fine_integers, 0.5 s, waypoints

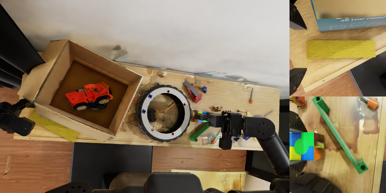R 307 -364 49, 16 2 -99, -11 99 0, 55. L 241 455 97, 1 -20 -98, -90 43 -10, 82. Camera 277 230 1019, 9 -27 -96, 8 -96 28
30727,-36386,4947,-1594,29736,124,5533,24123,45461,9671,16103,-25700,2762,8209

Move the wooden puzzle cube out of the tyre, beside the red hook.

30703,-36277,4473,-1600,29732,130,1378,24114,45454,9651,16113,-25702,2757,8194
